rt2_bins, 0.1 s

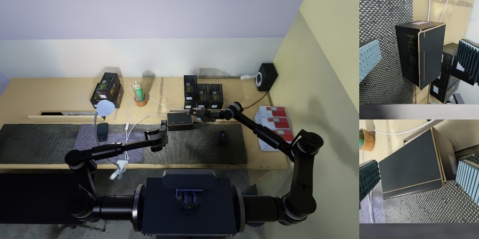R 626 -46 169, 46 49 -74, -15 -78 -61, 83. L 516 132 182, 70 -5 -71, 71 2 70, 82. Camera -106 18 1300, 53 2 -85, 1 -100 -2

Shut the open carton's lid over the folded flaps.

0 128 125 132 128 128 128 0 128 128 128 128 128 128 0
